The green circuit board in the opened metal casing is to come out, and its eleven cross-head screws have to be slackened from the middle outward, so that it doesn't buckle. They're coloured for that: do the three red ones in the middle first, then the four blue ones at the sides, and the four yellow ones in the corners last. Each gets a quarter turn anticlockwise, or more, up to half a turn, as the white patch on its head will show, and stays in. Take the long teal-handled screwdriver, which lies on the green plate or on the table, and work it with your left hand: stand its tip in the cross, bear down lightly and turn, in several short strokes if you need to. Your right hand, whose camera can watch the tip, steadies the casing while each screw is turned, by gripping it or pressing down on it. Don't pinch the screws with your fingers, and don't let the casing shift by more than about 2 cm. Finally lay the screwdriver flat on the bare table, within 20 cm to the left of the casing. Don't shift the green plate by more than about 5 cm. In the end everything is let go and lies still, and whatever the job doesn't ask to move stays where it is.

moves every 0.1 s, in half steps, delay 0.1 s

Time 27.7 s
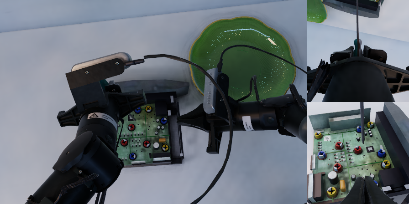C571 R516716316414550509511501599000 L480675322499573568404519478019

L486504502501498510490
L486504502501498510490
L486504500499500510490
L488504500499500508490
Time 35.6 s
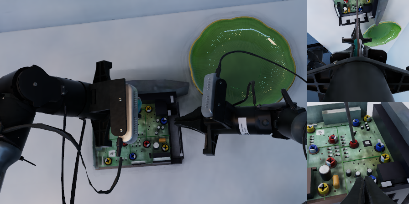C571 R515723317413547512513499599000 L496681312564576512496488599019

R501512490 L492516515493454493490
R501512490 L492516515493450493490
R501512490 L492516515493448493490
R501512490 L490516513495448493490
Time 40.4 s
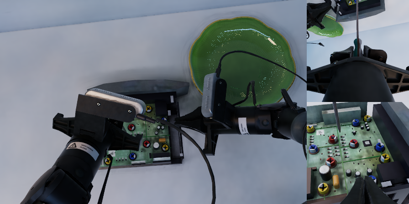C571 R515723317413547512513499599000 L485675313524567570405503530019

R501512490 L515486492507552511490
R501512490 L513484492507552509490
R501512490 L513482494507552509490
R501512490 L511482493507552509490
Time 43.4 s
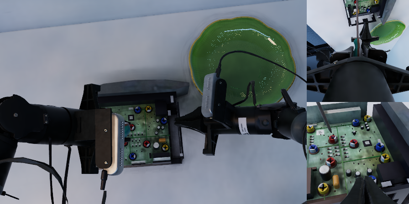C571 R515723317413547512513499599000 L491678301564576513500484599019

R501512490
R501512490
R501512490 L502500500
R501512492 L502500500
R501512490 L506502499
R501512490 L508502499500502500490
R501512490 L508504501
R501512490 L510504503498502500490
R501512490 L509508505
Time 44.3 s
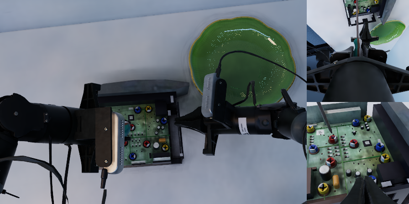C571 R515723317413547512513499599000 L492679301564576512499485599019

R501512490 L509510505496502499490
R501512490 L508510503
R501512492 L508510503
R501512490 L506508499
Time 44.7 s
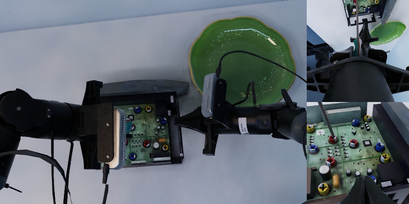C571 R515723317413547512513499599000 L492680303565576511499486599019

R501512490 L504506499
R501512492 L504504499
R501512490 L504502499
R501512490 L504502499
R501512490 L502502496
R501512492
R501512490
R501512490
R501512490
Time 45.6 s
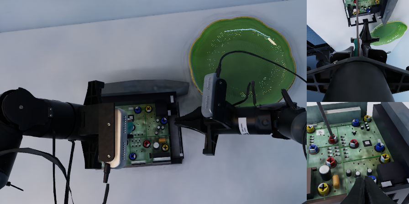C571 R515723317413547512513499599000 L493681302564576510501486599019

R501512492
R501512490
R501512490
R501512492 L500506502498500502490
R501512490 L497510506496498501490
R501512490 L495512511494488499490
R501512490 L492514515492476497490
R501512490 L490516519491462493490
R501512490 L488516519491452491490
R501512490 L488516519491448491490
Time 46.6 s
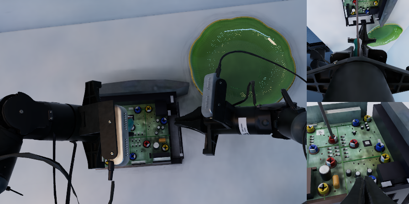C571 R515723317413547512513499599000 L492681304564574518486488598019

R501512490 L486516518491446493490
R501512490 L488516519491446493490
R501512492 L488516517491446493490
R501512492 L486516514491446493490
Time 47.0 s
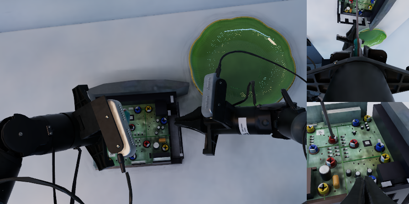C571 R515723317413547512513499599000 L491681307561572533462491592019

R501512490 L486516512493446493490
R501512490 L484518512493446495490
R501512490 L484516512491446495490
R501512490 L483516510491446493490
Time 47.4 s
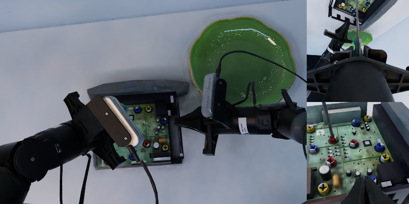C571 R515723317413547512513499599000 L490680310551570550435494576019

R501512490 L483516510491446493490
R501512490 L483518506493448493490
R501512492 L485518504493448493490
R501512492 L485518504493450495490
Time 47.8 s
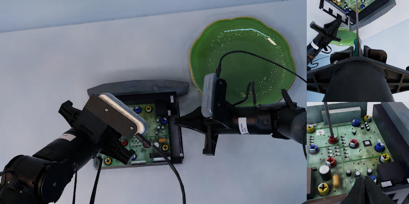C571 R515723317413547512513499599000 L488680311538570561417497555019

R501512490 L486518502493450495490
R501512490 L486518502493448495490
R501512490 L484518502493446495490
R501512490 L484518502491444495490
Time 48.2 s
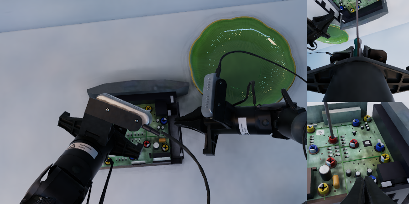C571 R515723317413547512513499599000 L486680312523569569405499533019

R501512492 L484518502491442495490
R501512490 L484518502493442495490
R501512490 L484518500493440495490
R501512490 L484518498493440495490
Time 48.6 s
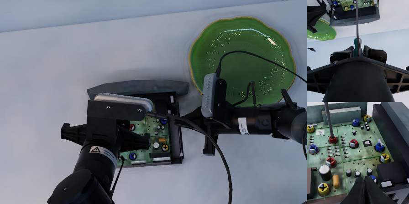C571 R515723317413547512513499599000 L484680313504570571400501504019

R501512490 L484518498493442495490
R501512492 L484518496495444495490
R501512490 L484518496495444495490
R501512490 L487516494495444495490
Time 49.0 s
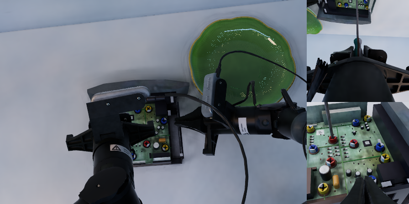C571 R515723317413547512513499599000 L482680312485571569403504475019

R501512490 L487516494495446495490
R501512492 L487508494497458494490
R501512490 L485500494499470494490
R501512490 L485490492501484492490
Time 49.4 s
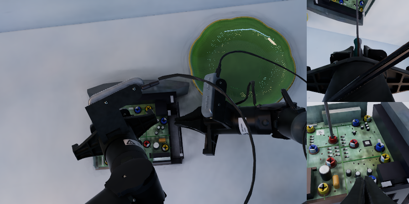C571 R515723317413547512513499599000 L479680312472572564411506454019

R501512490 L487478492503494492490
R501512490 L495470495505510495490
R501512490 L500464498504526499490
R501512490 L507464505503538504490
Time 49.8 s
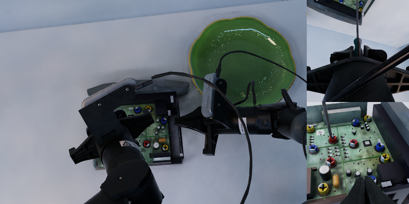C571 R515723317413547512513499599000 L479678310476573564411509456019

R501512490 L513466512505548509490
R501512490 L512474514505550509490
R501512490 L512482516507550509490
R501512490 L512486514507548507490
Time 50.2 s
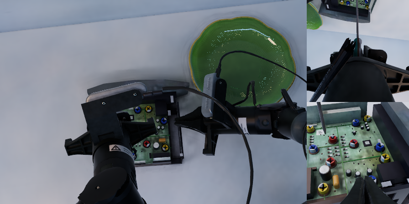C571 R515723317413547512513499599000 L483674311492572569402506482019

R501512490 L515488512507550507490
R501512490 L517488512505550505490
R501512490 L519490510507550505490
R501512490 L519488508507550505490
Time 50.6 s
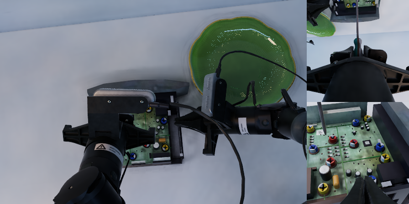C571 R515723317413547512513499599000 L487674312510572569401504510019

R501512490 L519488508507550505490
R501512492 L519486507507552505490
R501512490 L519486507510552503490
R501512490 L520486505510552503490
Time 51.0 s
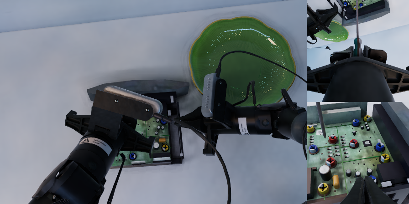C571 R515723317413547512513499599000 L491675311527572564408501538019

R501512490 L520486503510550501490
R501512490 L520486501510550503490
R501512492 L522486501512548504490
R501512490 L520488501512548504490
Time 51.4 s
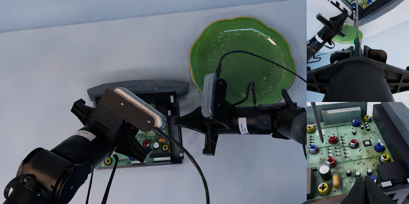C571 R515723317413547512513499599000 L495675310542572556421500561019

R501512490 L520490499509548505490
R501512490 L519492496509550505490
R501512490 L519492494509550505490
R501512490 L515492492509548505490
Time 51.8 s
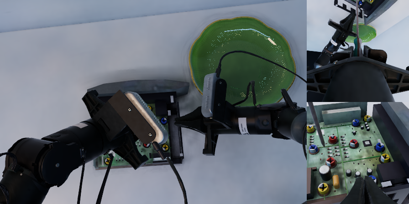C571 R515723317413547512513499599000 L499674308555571544441496581019

R501512490 L513494490509548505490
R501512490 L512496487509548505490
R501512490 L510498485509548505490
R501512492 L508502481509548507490
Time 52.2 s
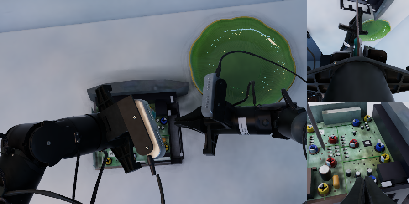C571 R515723317413547512513499599000 L502674304564571530466491594019

R501512490 L507504481509548507490
R501512490 L502502488507532505490
R501512490 L499504490506528503490
R501512490 L497504492506526503490
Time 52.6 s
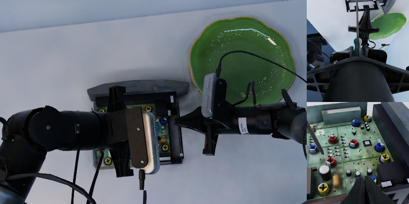C571 R515723317413547512513499599000 L504676300567573517490486599019

R501512490 L497504494506526503490
R501512490 L497506492505526505490
R501512490 L497508494505526505490
R501512492 L496506498503520504490
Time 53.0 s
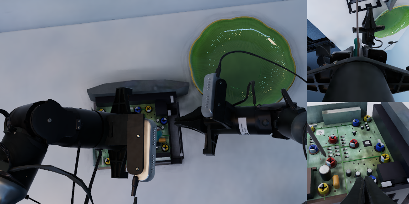C571 R515723317413547512513499599000 L505677298567573509505483598019

R501512490 L494506499503516504490
R501512490 L494506501502514502490
R501512490 L494504503502510502490
R501512492 L492502503
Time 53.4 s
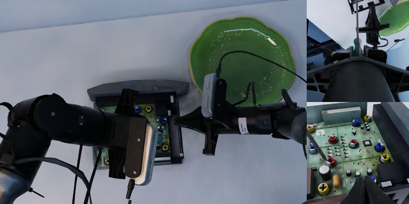C571 R515723317413547512513499599000 L505678297567574504515482597019

R501512490 L491500505
R501512490 L491498507
R501512490 L491498507
R501512492 L491498507
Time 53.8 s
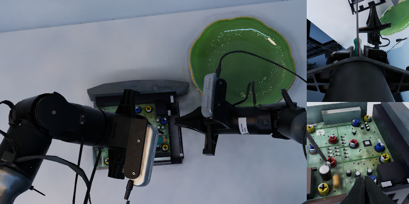C571 R515723317413547512513499599000 L505679296567574503517481597019

R501512490 L493500505
R501512490 L496500503
R501512490
R501512490
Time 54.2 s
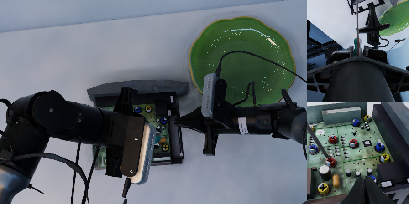C571 R515723317413547512513499599000 L504678297567574503516481597019

R501512492
R501512490
R501512490
R501512492 L500502500
R501512490
R501512490 L502504502
R501512490 L502506502498500500490
R501512492 L501510504
R501512490 L503510506496498501490
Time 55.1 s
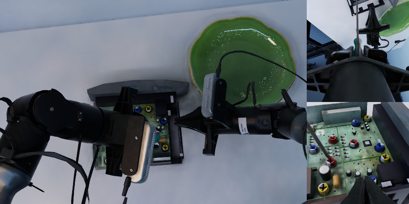C571 R515723317413547512513499599000 L504679298566575503517482597019

R501512490 L503508506
R501512492 L503508504
R501512492 L502506502
R501512490 L502504502
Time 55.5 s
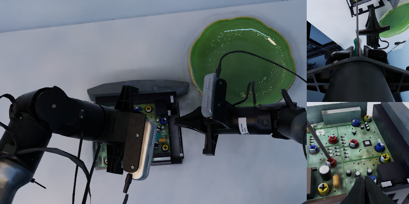C571 R515723317413547512513499599000 L504680298566575502516483597019

R501512490 L502504500
R501512492
R501512490
R501512490
R501512490
R501512490
R501512492
R501512492
R501512490
R501512490
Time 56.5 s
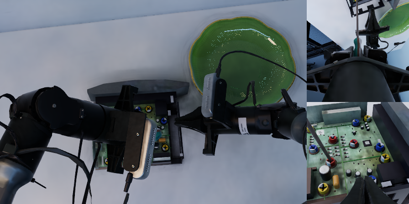C571 R515723317413547512513499599000 L504681299566575502515483597019

R501512492
R501512492 L500508502
R501512490 L498512504496500501490
R501512490 L497514510494490499490
R501512492 L496514516494478497490
R501512490 L495514520493464495490
R501512492 L493514519491456493490
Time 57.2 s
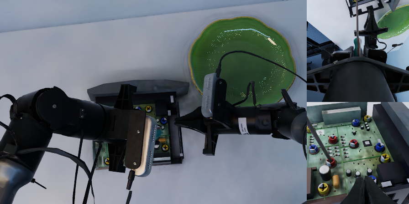C571 R515723317413547512513499599000 L504681300567574507507485599019

R501512490 L492514519491452493490
R501512490 L492516519491450493490
R501512492 L492516519491450493490
R501512492 L492516517493450495490
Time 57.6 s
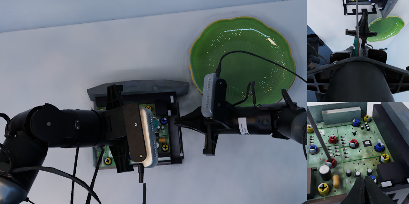C571 R515723317413547512513499599000 L503680304567571523478489597019

R501512490 L492516517493450495490
R501512490 L492516515493450495490
R501512490 L490516513493450495490
R501512492 L490516513492450497490
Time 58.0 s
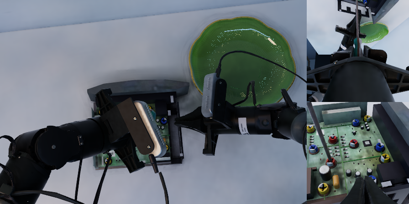C571 R515723317413547512513499599000 L502680307562569537455493589019

R501512490 L491516511492450497490
R501512490 L489516509492450497490
R501512492 L489516507495452495490
R501512490 L489516507495452495490
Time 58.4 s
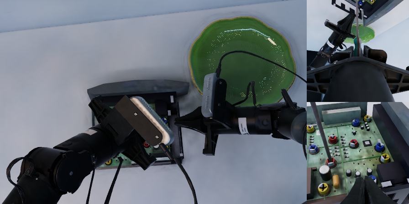C571 R515723317413547512513499599000 L500680310549569553429497570019

R501512492 L489516505493454495490
R501512492 L489518505493454495490
R501512490 L485518504492454497490
R501512490 L486518502492452497490
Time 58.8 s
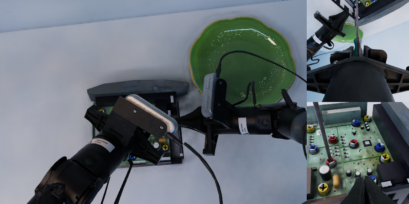C571 R515723317413547512513499599000 L499680311538568563415500552019

R501512492 L484518502490450497490
R501512492 L483518504490448497490
R501512490 L481518504490446497490
R501512490 L482518502490446497490
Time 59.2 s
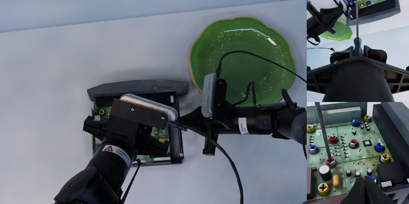C571 R515723317413547512513499599000 L496680312520569570403504524019

R501512490 L482518500491446495490
R501512492 L482518500491446495490
R501512490 L482518498491448495490
R501512490 L484518496491448495490
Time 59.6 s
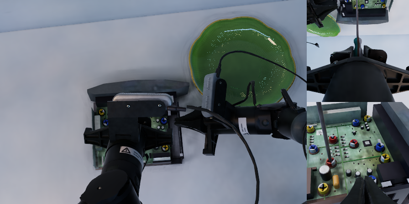C571 R515723317413547512513499599000 L493680313504570571400508498019

R501512490 L484518496491448495490
R501512490 L487518494491450495490
R501512490 L485518494491450495490
R501512490 L485518494491450495490
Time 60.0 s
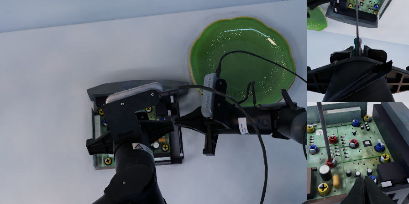C571 R515723317413547512513499599000 L489681312485573567406512467019

R501512492 L485510494493460493490
R501512490 L487504494495470493490
R501512490 L489492495499486494490
R501512490 L487482492501492494490
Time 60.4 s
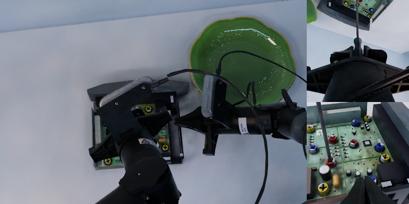C571 R515723317413547512513499599000 L487681311477574563413514452019

R501512490 L497472496504508497490
R501512490 L502464496506520499490
R501512492 L508456499508534503490
R501512492 L516450504511546507490
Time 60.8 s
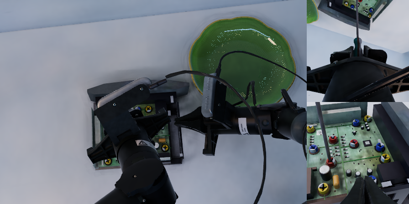C571 R515723317413547512513499599000 L486679311481574565411514457019

R501512492 L521460511511552511490
R501512492 L520466515511552511490
R501512492 L520472517513554512490
R501512492 L518476516511554509490
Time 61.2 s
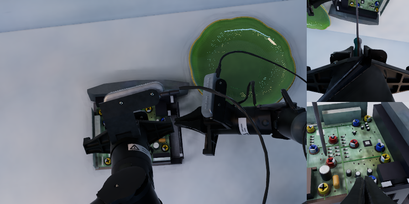C571 R515723317413547512513499599000 L490676312494571570403511480019

R501512492 L520478517511554507490
R501512492 L522478515511554507490
R501512492 L524476515511554507490
R501512492 L524476515513554508490
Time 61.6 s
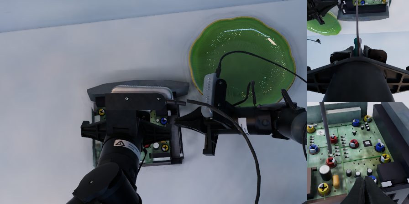C571 R515723317413547512513499599000 L493676314510570570401506508019

R501512492 L526476515513554506490
R501512492 L526476513513554506490
R501512492 L526474513512554504490
R501512492 L526472513512554504490
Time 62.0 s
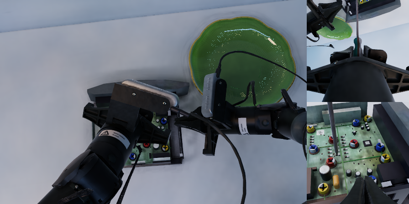C571 R515723317413547512513499599000 L497676316527570566407502536019

R501512492 L528470514514554504490
R501512492 L532468516516554504490
R501512492 L532470516516554504490
R501512492 L530472516516554504490
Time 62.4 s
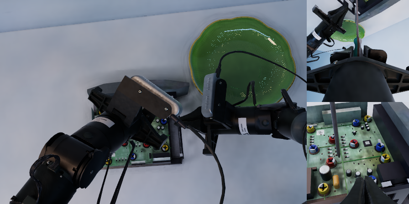C571 R515723317413547512513499599000 L502676316544570556422499562019

R501512492 L529476510514554504490
R501512492 L529478508514554504490
R501512492 L530478504511554505490
R501512492 L528478502513552506490
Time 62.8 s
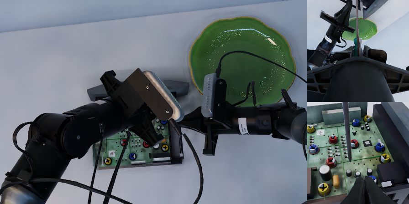C571 R515723317413547512513499599000 L507676317558570541446495584019

R501512492 L527480497513552506490
R501512492 L525482495514552504490
R501512492 L525488493514552504490
R501512492 L523490491514554504490
